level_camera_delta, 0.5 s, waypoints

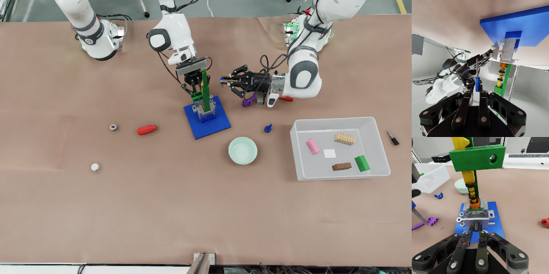R -58 950 537, 27 70 -66, -94 4 -34, 17. L 43 831 548, -99 5 15, -14 21 -97, 12. Camera 1022, -3 94 35, 100 4 0

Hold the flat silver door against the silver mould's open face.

R504501497501499498483 L500500500500500500488
